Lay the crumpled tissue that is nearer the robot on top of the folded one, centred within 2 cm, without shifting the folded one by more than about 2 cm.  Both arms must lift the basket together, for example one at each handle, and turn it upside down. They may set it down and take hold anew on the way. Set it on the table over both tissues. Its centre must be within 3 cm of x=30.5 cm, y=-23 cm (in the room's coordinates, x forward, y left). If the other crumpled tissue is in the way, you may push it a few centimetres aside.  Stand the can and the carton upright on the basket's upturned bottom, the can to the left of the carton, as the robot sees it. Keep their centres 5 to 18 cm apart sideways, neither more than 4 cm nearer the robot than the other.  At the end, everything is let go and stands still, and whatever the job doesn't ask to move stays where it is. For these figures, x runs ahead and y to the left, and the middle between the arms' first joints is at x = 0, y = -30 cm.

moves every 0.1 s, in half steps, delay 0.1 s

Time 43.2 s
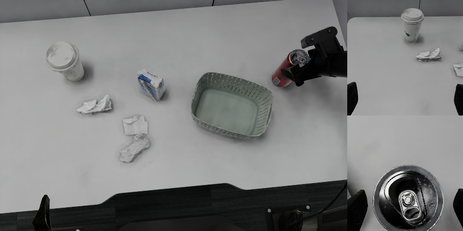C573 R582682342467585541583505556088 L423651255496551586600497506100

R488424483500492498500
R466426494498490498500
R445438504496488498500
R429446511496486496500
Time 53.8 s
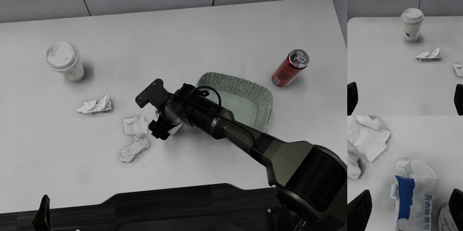C573 R495694307481597514562501578065 L423651255496551586600497506100

R502512502498500500460
R502510502498500500460
R502510500498500500464
R502510500498500500464
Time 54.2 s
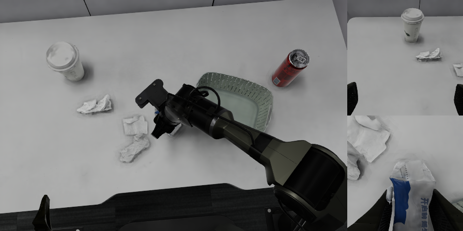C573 R495694307480597514562502578037 L423651255496551586600497506100

R502510500498500500465
R500508500
R502486496
R505466494
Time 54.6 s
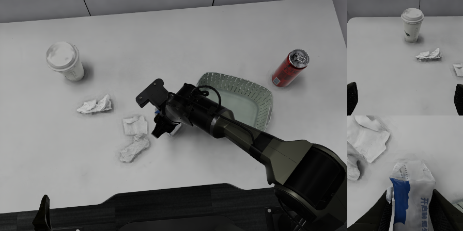C573 R495693307480597513562502578036 L423651255496551586600497506100

R519458476498508498490
R530448461500512500490
R542454444500518500490
R549468435502520500490
R553482431502522500490
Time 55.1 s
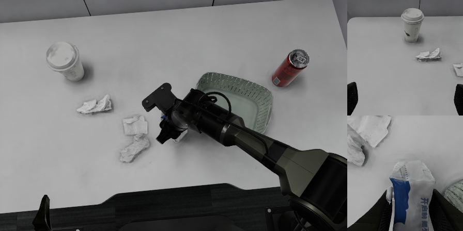C573 R501690299483598512568503573036 L423651255496551586600497506100

R555486437504522502490
R558484446506522503490
R561484452506522505490
R566484461506522505490
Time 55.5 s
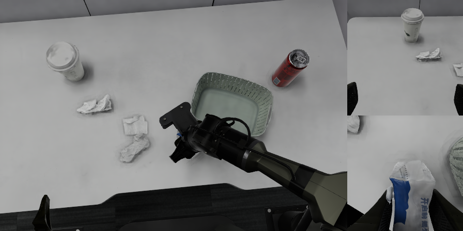C573 R514690288486598515578502563036 L423651255496551586600497506100

R572486467506522505490
R571488471506520503490
R565490475506518503490
R548490483506514503490
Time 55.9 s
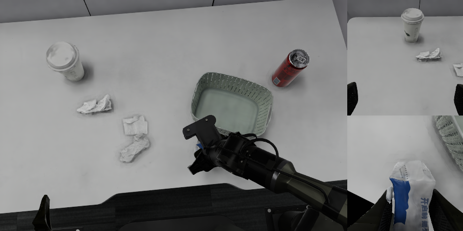C573 R524690282487598516583502555036 L423651255496551586600497506100

R537498490506512503490
R531502495504510502490
R526504497504510502490
R520502498506508505490
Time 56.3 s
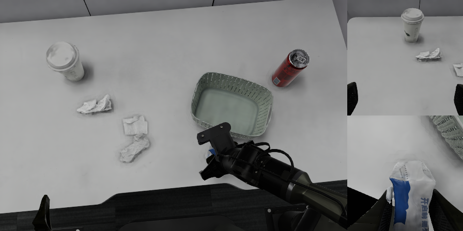C573 R530692279489598517586501550036 L423651255496551586600497506100

R512502501506506505490
R506502503506504503490
R502504504
R502508504
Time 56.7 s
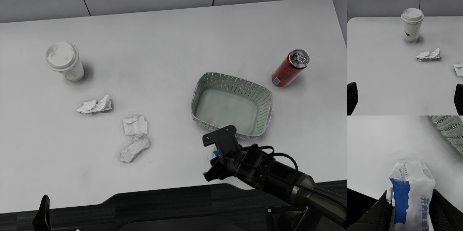C573 R531694279488597519588502548036 L423651255496551586600497506100

R504514502
R504514502
R504512500
R504512500
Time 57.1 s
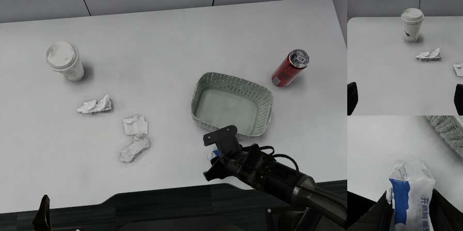C573 R531694279487597520588502548036 L423651255496551586600497506100

R504512500
R504512500
R504512498
R504512498
R504512498
R504512498
R502506498
R502500496
R502500496500498498531
R502502496500500498531
R504502498500500498526
